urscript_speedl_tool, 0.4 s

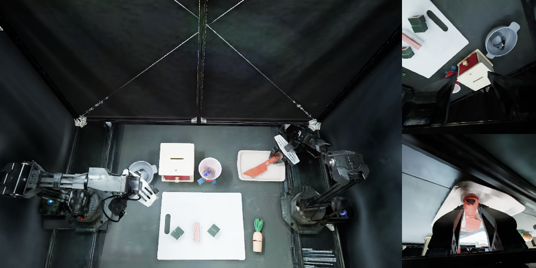R 372 1229 428, -36 92 -17, 50 4 -86, 23. L -170 1005 240, 15 97 17, -75 0 66, 56. Camera 1244, 2 91 42, 100 -2 0

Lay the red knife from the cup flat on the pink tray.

speedl(in_tool([0.001, 0.001, 0.001, -0.01, 0.00, 0.00]), a=5) # right
rq_move(113) # right
speedl(in_tool([0.000, 0.000, 0.000, 0.00, 0.00, 0.00]), a=5) # left
rq_move(15) # left
